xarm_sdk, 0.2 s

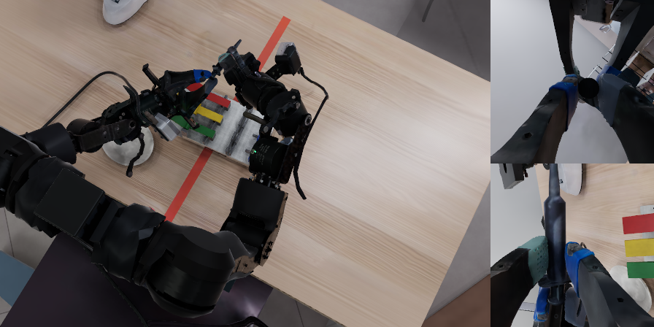R 370 6 228, 34 79 -51, -13 -50 -86, 13. L 329 16 229, 66 -62 42, -13 -64 -75, 13. Camera -54 -264 1370, 23 13 -96, 48 -88 0
right.set_servo_cartesian([370.1, 6.4, 228.1, -120.7, -3.6, -21.1])
right.set_gripper_position(119)
left.set_servo_cartesian([329.1, 15.9, 228.7, -60.7, -30.2, -149.1])
left.set_gripper_position(116)

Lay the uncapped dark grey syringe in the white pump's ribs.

right.set_servo_cartesian([369.8, 6.5, 228.0, -120.7, -3.6, -21.1])
right.set_gripper_position(0)
left.set_servo_cartesian([328.8, 16.0, 228.7, -60.7, -30.2, -149.1])
left.set_gripper_position(0)
